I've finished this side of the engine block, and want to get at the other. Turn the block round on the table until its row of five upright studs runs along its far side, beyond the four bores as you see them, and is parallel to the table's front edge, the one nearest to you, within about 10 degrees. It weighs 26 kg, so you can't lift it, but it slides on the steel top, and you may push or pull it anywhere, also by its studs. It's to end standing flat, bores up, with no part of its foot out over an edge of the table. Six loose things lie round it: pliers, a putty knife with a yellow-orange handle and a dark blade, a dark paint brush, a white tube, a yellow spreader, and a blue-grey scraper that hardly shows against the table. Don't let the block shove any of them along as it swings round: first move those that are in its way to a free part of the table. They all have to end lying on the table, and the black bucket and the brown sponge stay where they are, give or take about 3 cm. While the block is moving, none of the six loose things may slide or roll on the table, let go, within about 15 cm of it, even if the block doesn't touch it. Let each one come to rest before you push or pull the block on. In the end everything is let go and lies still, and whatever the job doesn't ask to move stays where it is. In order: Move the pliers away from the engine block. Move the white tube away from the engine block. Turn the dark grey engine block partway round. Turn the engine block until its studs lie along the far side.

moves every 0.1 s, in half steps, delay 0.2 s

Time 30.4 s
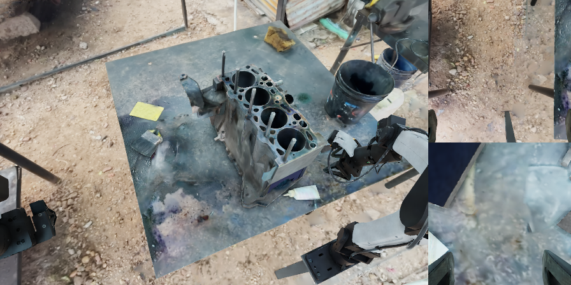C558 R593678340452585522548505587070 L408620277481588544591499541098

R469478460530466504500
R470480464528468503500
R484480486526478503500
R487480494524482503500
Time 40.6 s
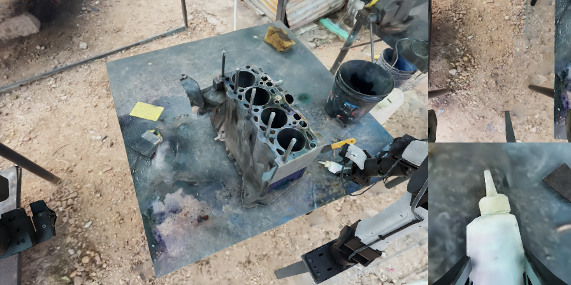C558 R608692344451581532544491589039 L408620277481588544591499541098

R500498500501504506526
R500500498499504506514
hold
hold
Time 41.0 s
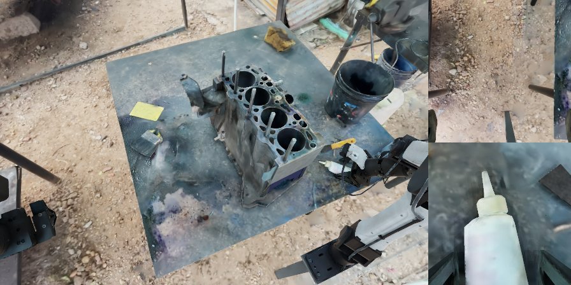C558 R609691345450580534546491589064 L408620277481588544591499541098

hold
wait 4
R504472499 L529498508508510499495
R508444497 L561496515517522496495
R515438506505500495500 L563496514519522496500
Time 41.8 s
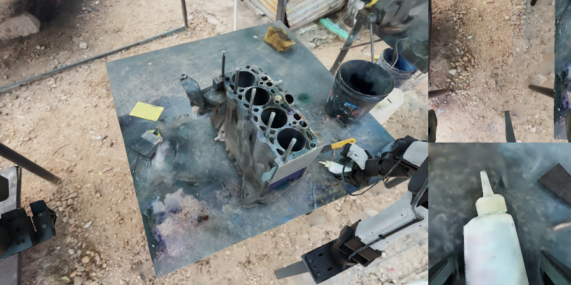C558 R608691344448579532547494588064 L408620278481588544591499541096

R527416523516498488500 L573492515523526495494
R525402523516498488500 L580494520523530493494
R523414523516498488500 L572498517519528490500
R517408524521502494500 L570498517519526490494
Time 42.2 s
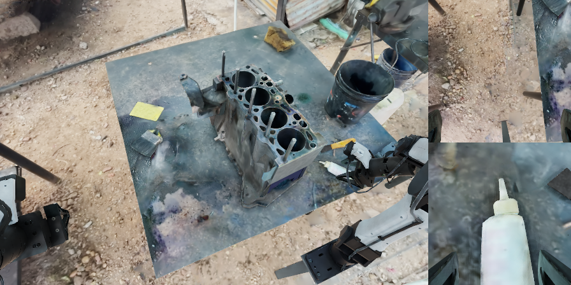C558 R608684341446579528547501588064 L419619280487582556596496528089

R507400521522506503500 L574498519519528490494
R505394525526508505500 L574498517519526490500
R498386532531510510495 L573496515517526490495
R488382531533512514495 L571498513517524490495
